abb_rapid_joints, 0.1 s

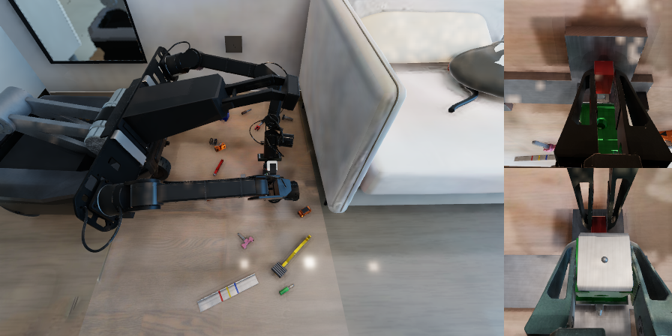R joints 27 119 -99 -7 33 -84, 342 11 55, -6 86 -50, 100 6 -1, 34. L joints -36 114 -90 -7 17 -104, 338 57 33, 2 -29 -96, 100 7 0, 14. Camera 287 -663 980, -2 61 -79, 100 5 1
T_ROB_R: MoveAbsJ [27.5,118.7,-98.8,-6.8,33.0,-83.6], vmax, fine, tool0;
T_ROB_R: g_MoveTo 34.0;
T_ROB_L: MoveAbsJ [-35.7,113.5,-89.8,-7.3,17.1,-104.4], vmax, fine, tool0;
T_ROB_L: g_MoveTo 13.7;

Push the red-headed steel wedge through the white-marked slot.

T_ROB_R: MoveAbsJ [26.6,119.7,-98.4,-7.0,30.9,-83.5], vmax, fine, tool0;
T_ROB_R: g_MoveTo 0.0;
T_ROB_L: MoveAbsJ [-36.5,113.8,-90.0,-7.7,16.0,-104.1], vmax, fine, tool0;
T_ROB_L: g_MoveTo 0.0;
